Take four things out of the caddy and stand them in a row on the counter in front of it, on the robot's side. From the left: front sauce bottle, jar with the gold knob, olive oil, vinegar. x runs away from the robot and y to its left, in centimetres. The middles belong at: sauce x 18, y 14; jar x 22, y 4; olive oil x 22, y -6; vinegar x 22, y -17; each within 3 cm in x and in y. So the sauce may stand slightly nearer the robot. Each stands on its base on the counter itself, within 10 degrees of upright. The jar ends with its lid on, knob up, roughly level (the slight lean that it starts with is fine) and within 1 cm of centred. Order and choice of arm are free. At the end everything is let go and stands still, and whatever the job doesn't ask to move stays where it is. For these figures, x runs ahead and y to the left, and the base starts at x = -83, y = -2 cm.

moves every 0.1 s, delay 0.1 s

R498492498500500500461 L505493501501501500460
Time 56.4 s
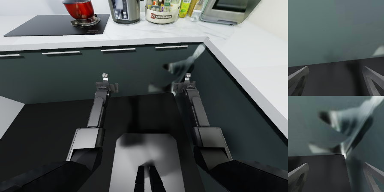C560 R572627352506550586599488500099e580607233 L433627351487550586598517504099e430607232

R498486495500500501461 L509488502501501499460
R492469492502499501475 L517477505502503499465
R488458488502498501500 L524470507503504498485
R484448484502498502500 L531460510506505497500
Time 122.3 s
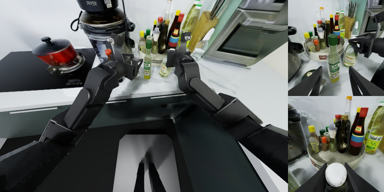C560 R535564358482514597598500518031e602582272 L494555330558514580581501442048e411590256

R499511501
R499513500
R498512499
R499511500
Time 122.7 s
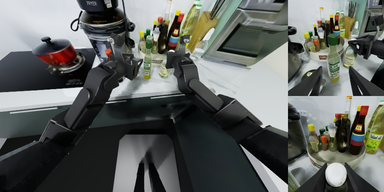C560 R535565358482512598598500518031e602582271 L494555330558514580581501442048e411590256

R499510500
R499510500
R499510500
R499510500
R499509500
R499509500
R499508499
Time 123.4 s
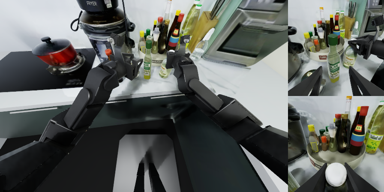C560 R535565358482512598598500518031e602582271 L494555330558514580581501442048e411590256

R499508499
R498507499
R499508499
R500506499
R500506499
R500506499499500499532
R500506499499500499532
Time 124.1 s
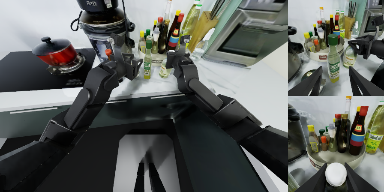C560 R535566358482512598598500518032e601583271 L494555330558514580581501442048e411590256

R500505499499500499528
R498494500501500500508
R498489501
R497490501
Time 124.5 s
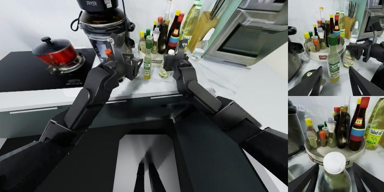C560 R535570358483516597599500517061e601584270 L494555330558514580581501442048e411590256

R497491501
R499491495
R501492488
R503491475
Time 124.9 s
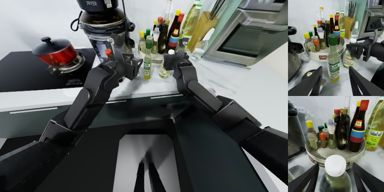C560 R535568357483514597599500517061e602583270 L494555330558514580581501442048e411590256

R506491466
R507497467
R507488468
R507476467
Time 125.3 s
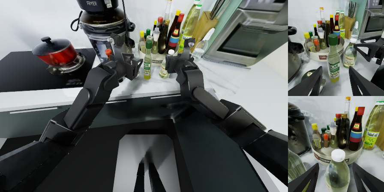C560 R536564347483514598599501517061e604584267 L494555330558514580581501442049e411590256

R504474473
R502481483e504498498
R503491494
R504495499
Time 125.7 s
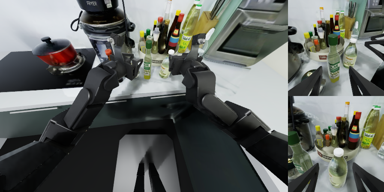C560 R536557338482515597598500518061e605583267 L494555330558514580581501442049e411590256

R504497500
R504498500
R505497500
R505497500
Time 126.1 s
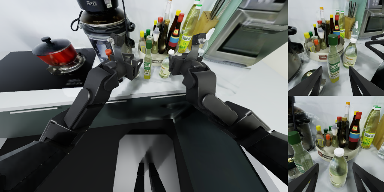C560 R536557338482515597598500518061e605583267 L494555330558514580581501442049e411590256

R504497500
R503498500
R502499500
hold
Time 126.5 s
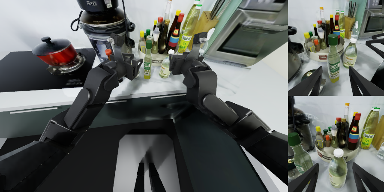C560 R536556338482514597598500518061e605583267 L494555330558514580581501442049e411590256

hold
hold
hold
hold
